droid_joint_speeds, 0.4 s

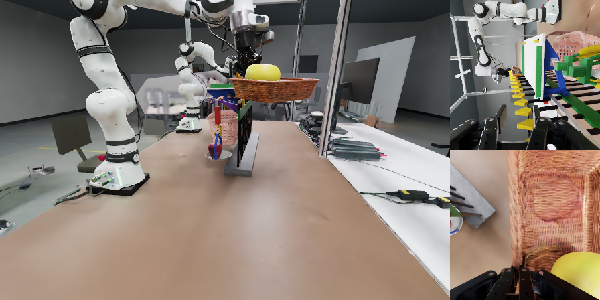R joints 7 -12 -1 -113 -7 108 -37, 526 -490 442, 14 -10 -99, 70 -69 17, 5. L joints -35 -31 42 -138 -60 102 -157, 421 375 508, 7 -98 -19, 2 20 -98, 43. Camera 556 -1301 454, -14 94 -32, 99 14 0

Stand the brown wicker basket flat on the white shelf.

[0.06, -0.04, 0.08, 0.17, 0.03, -0.22, 0.03, 1.00, 0.09, 0.04, -0.07, 0.00, -0.05, -0.02, 0.02, 0.50]
